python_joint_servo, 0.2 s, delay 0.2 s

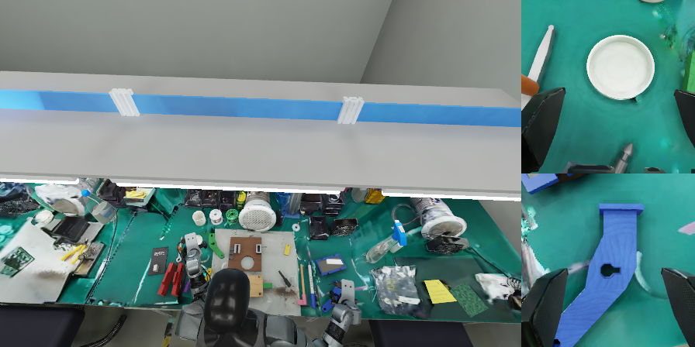R joints 5 -43 -45 -2 1 62 59, 163 -422 48, 52 -8 -85, -15 -99 0, 66. L joints -39 6 28 -16 11 82 -3, 337 268 38, 65 26 -71, 38 -93 0, 82. Camera -48 -66 1090, 64 3 -76, 7 -100 2
right.servo_j([0.084, -0.744, -0.780, -0.043, 0.022, 1.075, 1.026])
right.gripper.move(0.066)
left.servo_j([-0.686, 0.096, 0.497, -0.276, 0.190, 1.426, -0.056])
left.gripper.move(0.082)

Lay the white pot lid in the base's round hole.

right.gripper.move(0.065)
left.servo_j([-0.693, 0.100, 0.502, -0.251, 0.186, 1.401, -0.060])
